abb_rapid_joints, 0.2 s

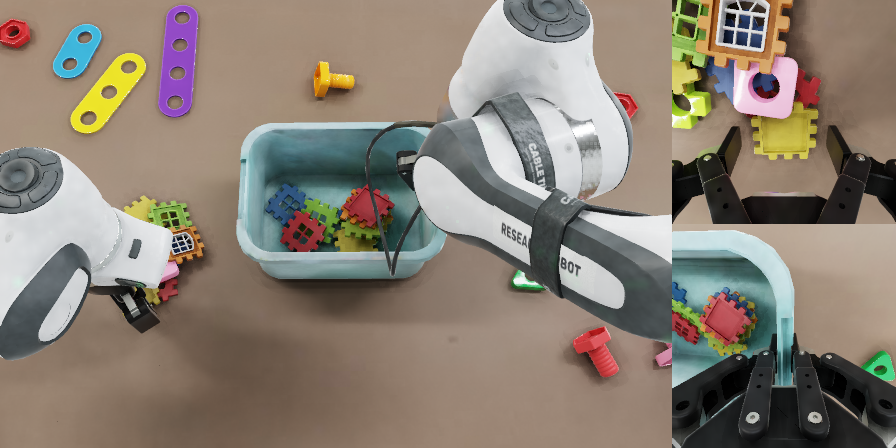R joints 15 9 12 -117 5 129 22, 507 -110 100, -1 12 -99, 6 -99 -12, 14. L joints -16 -11 -8 -155 -3 143 35, 378 274 16, 0 0 -100, -79 -61 0, 77. Camera 150 0 856, 38 2 -93, 6 -100 1
T_ROB_R: MoveAbsJ [15.3,8.6,12.5,-117.4,5.3,128.5,22.1], vmax, fine, tool0;
T_ROB_R: g_MoveTo 14.0;
T_ROB_L: MoveAbsJ [-15.8,-11.4,-8.1,-154.9,-3.0,143.3,34.7], vmax, fine, tool0;
T_ROB_L: g_MoveTo 77.0;

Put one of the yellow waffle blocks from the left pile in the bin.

T_ROB_R: g_MoveTo 0.0;
T_ROB_L: MoveAbsJ [-15.9,-10.7,-8.2,-154.1,-2.5,143.2,34.2], vmax, fine, tool0;
T_ROB_L: g_MoveTo 77.2;
